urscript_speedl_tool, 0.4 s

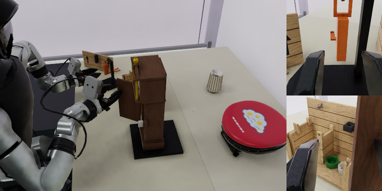R -99 506 665, 59 0 81, 81 0 -59, 44. L -200 598 905, 86 0 52, 52 0 -86, 31. Camera 679, 0 63 78, 100 1 0

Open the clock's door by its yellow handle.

speedl(in_tool([0.000, -0.003, 0.022, 0.05, 0.01, 0.00]), a=5) # right
rq_move(117) # right
speedl(in_tool([0.002, -0.001, 0.029, 0.01, 0.01, -0.01]), a=5) # left
rq_move(155) # left
